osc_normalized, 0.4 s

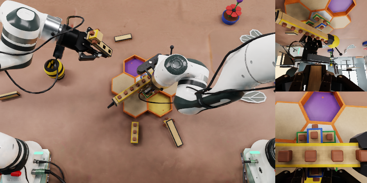R 298 -39 81, 19 15 -97, 59 -81 -1, 32. L 359 152 301, -13 -86 -50, 99 -15 1, 31. Camera -89 19 1042, 36 1 -93, 0 -100 -2

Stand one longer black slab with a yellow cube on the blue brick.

[-0.008, 0.009, -0.062, -0.004, -0.001, -0.106, 1.00, 0.000, 0.000, 0.000, 0.000, 0.000, 0.000, 0.99]
